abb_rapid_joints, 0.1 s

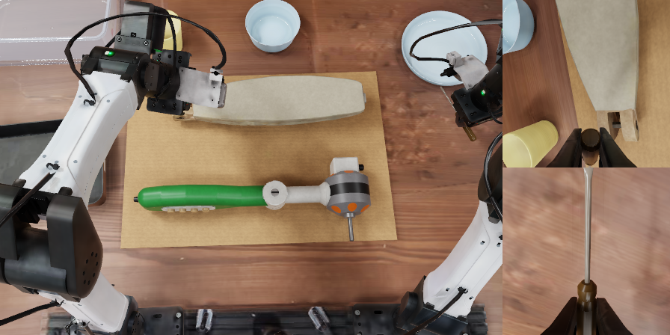R joints -20 123 97 -66 -2 -41, 377 -394 71, -3 4 -100, 34 -94 -4, 11. L joints -13 103 83 -45 14 89, 412 128 165, 35 -33 -88, -90 16 -42, 11. Camera 14 20 917, 31 0 -95, -2 -100 -1
T_ROB_R: MoveAbsJ [-20.4,123.5,97.2,-65.6,-1.7,-41.3], vmax, fine, tool0;
T_ROB_R: g_MoveTo 11.4;
T_ROB_L: MoveAbsJ [-13.2,103.5,82.6,-44.9,13.5,89.2], vmax, fine, tool0;
T_ROB_L: g_MoveTo 11.2;

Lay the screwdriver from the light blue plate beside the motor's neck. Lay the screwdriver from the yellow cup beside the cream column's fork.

T_ROB_R: MoveAbsJ [-20.8,122.4,97.7,-65.9,-0.6,-41.2], vmax, fine, tool0;
T_ROB_R: g_MoveTo 0.0;
T_ROB_L: MoveAbsJ [-18.6,100.7,75.5,-43.3,0.9,84.3], vmax, fine, tool0;
T_ROB_L: g_MoveTo 0.0;
